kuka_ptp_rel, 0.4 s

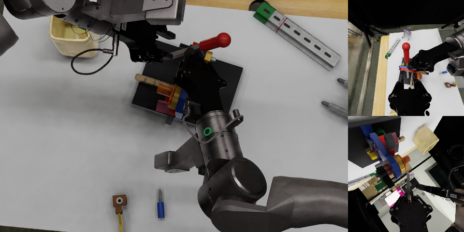R joints 49 37 -99 -114 -95 37 58, 437 -10 214, 89 27 -38, 0 81 59, 10. L joints -61 41 70 -90 -25 29 -57, 447 37 222, 2 -63 -77, -100 2 -4, 28. Camera 149 -7 1087, 20 2 -98, 10 -99 0

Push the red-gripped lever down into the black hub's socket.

R: PTP_REL {A1 -0.03, A2 0.08, A3 -0.03, A4 -0.08, A5 0.01, A6 0.01, A7 -0.07}
R: GRIP(0.0)
L: PTP_REL {A1 0.05, A2 -1.06, A3 0.36, A4 1.47, A5 -0.10, A6 -0.08, A7 -0.21}
L: GRIP(28.7)
